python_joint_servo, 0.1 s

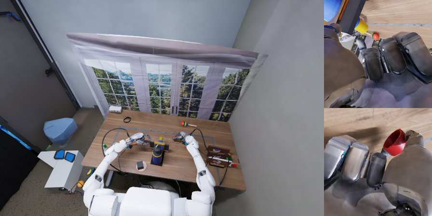R joints -25 -27 -30 -74 -9 -31 29, 668 -163 51, -7 71 -70, -74 44 51, 40, tips -48 -144 227, -46 -199 228, -17 -148 123, 4 -150 118, 19 -160 112. L joints 41 40 24 -77 6 -33 -20, 553 86 148, -11 -76 -64, 99 -14 -1, 34, tips -70 138 224, -70 182 225, -34 144 124, -13 145 122, 3 152 113. Camera -98 -29 1280, 69 1 -72, 5 -100 4
right.servo_j([-0.435, -0.476, -0.527, -1.286, -0.154, -0.547, 0.506])
right.gripper.move(0.040)
right.move_thumb(-0.048, -0.144, 0.227)
right.move_index(-0.046, -0.199, 0.228)
right.move_middle(-0.017, -0.148, 0.123)
right.move_ring(0.004, -0.150, 0.118)
right.move_little(0.019, -0.160, 0.112)
left.servo_j([0.715, 0.705, 0.413, -1.343, 0.098, -0.571, -0.345])
left.gripper.move(0.034)
left.move_thumb(-0.070, 0.138, 0.224)
left.move_index(-0.070, 0.182, 0.225)
left.move_middle(-0.034, 0.144, 0.124)
left.move_ring(-0.013, 0.145, 0.122)
left.move_little(0.003, 0.152, 0.113)

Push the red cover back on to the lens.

right.servo_j([-0.406, -0.418, -0.455, -1.151, -0.049, -0.546, 0.551])
right.gripper.move(0.000)
left.gripper.move(0.036)
left.move_index(-0.070, 0.182, 0.224)
